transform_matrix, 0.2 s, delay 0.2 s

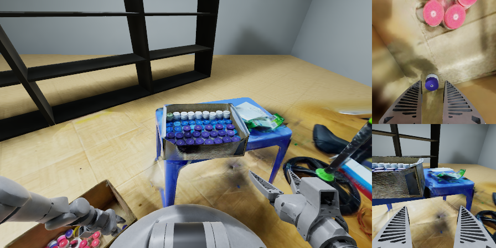R 334 -275 535, 93 -4 -37, -2 -100 4, 118. L 346 329 41, 15 -30 -94, 90 43 0, 53. Base. Camera 42 22 970, 79 -3 -61, -2 -100 2
right matrix: 0.374 -0.024 0.927 0.334 0.027 -0.999 -0.037 -0.275 0.927 0.039 -0.373 0.535; gripper: 0.118
left matrix: -0.402 0.904 0.146 0.346 0.851 0.428 -0.305 0.329 -0.338 0.001 -0.941 0.041; gripper: 0.053
base: 0.000 0.000 0.000

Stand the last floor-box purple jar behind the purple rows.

left matrix: -0.400 0.905 0.145 0.346 0.851 0.426 -0.307 0.329 -0.339 0.001 -0.941 0.041; gripper: 0.000
